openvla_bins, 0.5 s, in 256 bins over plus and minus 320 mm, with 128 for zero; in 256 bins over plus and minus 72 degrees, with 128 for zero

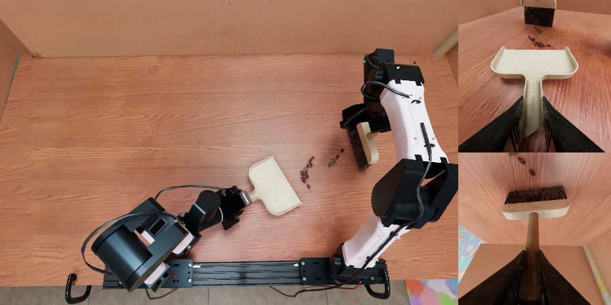R 425 -79 797, 51 30 81, -3 -93 36, 20. L 46 145 865, 76 -20 62, 48 82 -31, 26. Camera 897, 0 -36 -93

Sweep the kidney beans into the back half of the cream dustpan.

128 128 128 128 128 128 0 128 128 128 128 128 128 0
